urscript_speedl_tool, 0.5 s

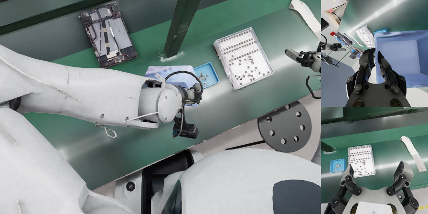R 544 639 317, -22 57 79, 96 0 27, 121. L 183 672 158, 60 74 29, -80 58 16, 5. Camera 854, 11 98 16, 99 -11 0

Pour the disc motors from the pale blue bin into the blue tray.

speedl(in_tool([0.000, 0.000, 0.000, 0.00, 0.00, 0.00]), a=5) # right
rq_move(0) # right
speedl(in_tool([0.005, 0.102, -0.070, -0.48, 0.05, -1.47]), a=5) # left
rq_move(255) # left
